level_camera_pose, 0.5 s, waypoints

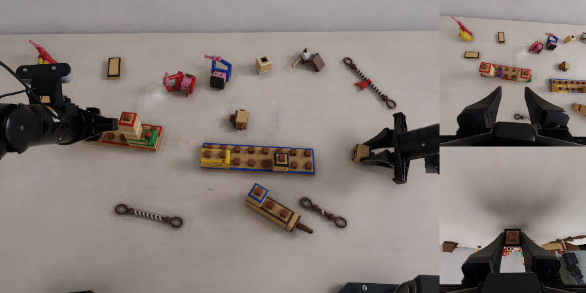R 338 677 342, -63 76 16, -24 0 -97, 31. L -240 519 325, 10 84 54, 100 -8 -5, 46. Camera 698, 0 88 47, 100 0 0
R585669335437576516476500403031 L440630331510584554600492495046

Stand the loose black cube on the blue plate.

R584664336438577515475499403000 L440628332510582556599491495047
